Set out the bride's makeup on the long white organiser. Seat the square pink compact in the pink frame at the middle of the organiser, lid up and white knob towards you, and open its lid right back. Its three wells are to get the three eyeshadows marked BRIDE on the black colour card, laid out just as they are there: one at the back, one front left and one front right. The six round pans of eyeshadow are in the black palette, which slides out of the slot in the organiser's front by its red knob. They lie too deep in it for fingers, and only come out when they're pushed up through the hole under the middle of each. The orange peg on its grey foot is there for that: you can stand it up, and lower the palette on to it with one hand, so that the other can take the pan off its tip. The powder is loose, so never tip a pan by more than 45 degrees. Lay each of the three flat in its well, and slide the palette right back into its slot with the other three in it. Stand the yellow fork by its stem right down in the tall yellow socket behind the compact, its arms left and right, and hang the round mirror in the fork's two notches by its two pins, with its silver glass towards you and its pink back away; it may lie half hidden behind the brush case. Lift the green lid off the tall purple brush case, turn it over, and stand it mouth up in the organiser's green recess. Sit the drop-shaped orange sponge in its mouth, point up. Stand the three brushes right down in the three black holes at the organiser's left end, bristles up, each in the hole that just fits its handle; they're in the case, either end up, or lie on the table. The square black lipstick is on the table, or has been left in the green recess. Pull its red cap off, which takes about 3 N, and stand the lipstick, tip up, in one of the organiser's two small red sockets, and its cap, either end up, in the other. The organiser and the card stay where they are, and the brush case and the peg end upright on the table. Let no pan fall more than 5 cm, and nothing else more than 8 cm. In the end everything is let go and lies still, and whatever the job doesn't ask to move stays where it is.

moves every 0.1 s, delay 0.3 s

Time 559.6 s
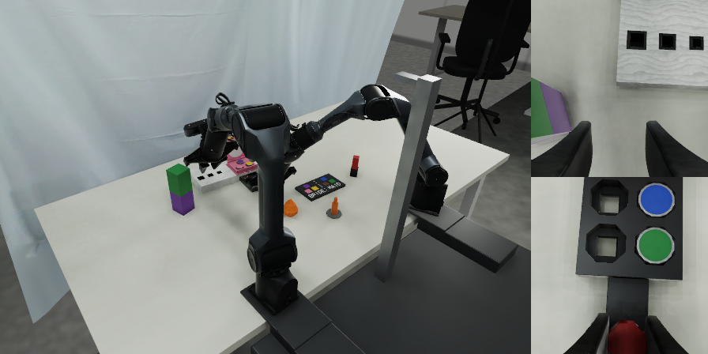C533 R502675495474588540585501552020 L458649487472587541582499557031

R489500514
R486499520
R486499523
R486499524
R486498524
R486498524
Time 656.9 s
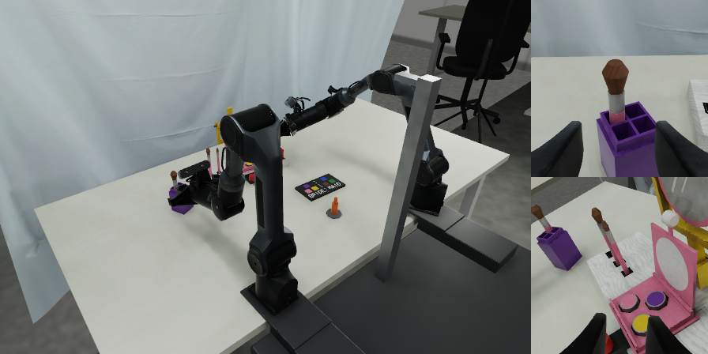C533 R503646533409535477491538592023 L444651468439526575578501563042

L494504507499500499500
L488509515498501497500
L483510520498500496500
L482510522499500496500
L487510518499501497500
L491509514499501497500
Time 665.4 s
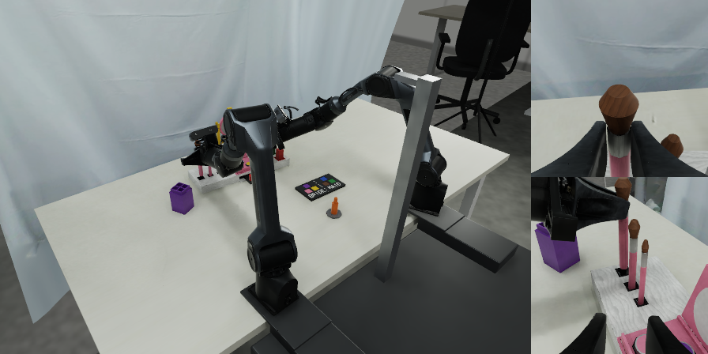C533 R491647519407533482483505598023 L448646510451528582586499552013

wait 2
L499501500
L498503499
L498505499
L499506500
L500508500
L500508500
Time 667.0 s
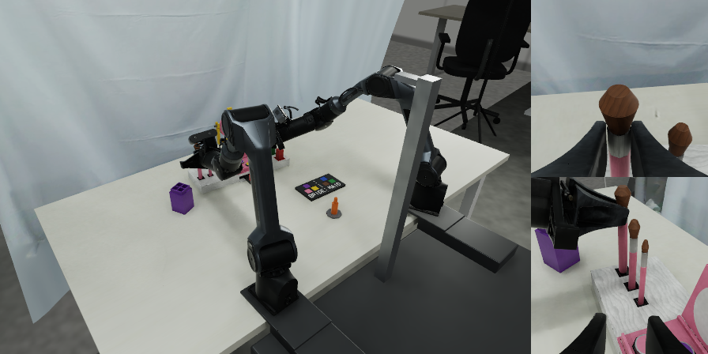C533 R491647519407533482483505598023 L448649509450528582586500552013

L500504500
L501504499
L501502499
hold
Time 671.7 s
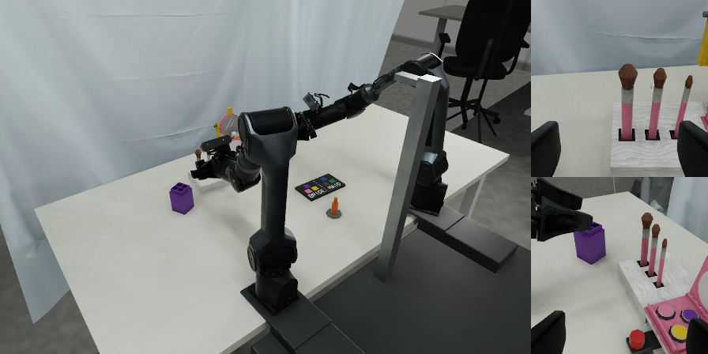C533 R514634514407533481482504598070 L460642486450528582585500552069

hold
hold
hold
hold
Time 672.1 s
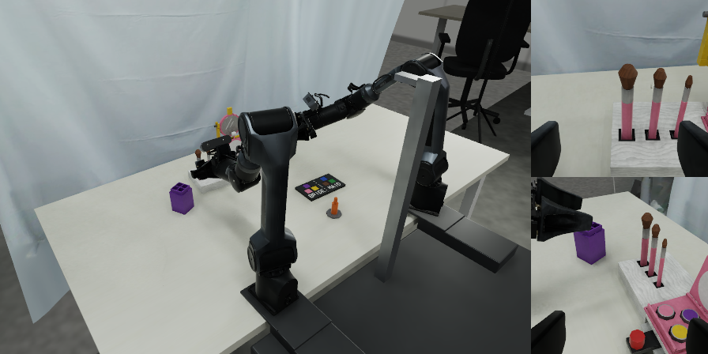C533 R514634514407533481482504598070 L460642486450528582585500552069

hold
hold
hold
hold
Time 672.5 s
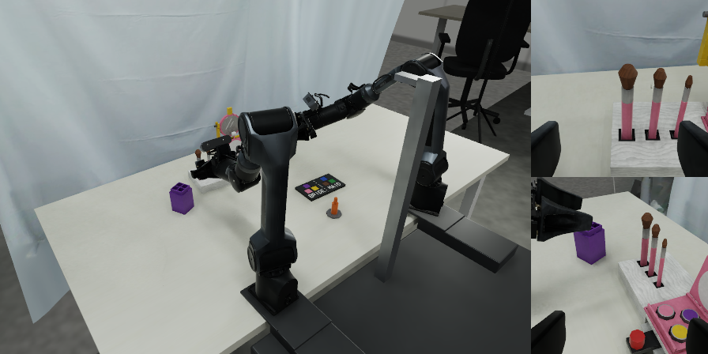C533 R514634514407533481482504598070 L460642486450528582585500552069

done
